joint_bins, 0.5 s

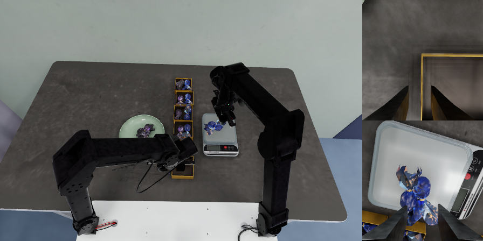R joints 22 117 109 -80 1 96, 376 -165 122, -2 0 -100, -97 -26 2, 33. L joints -58 103 66 -44 -14 -58, 211 26 32, 24 0 -97, -1 -100 -1, 24. Camera -105 -11 827, 55 0 -83, 1 -100 0

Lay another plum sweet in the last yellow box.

128 128 128 128 128 128 90 152 117 159 88 138 167 69
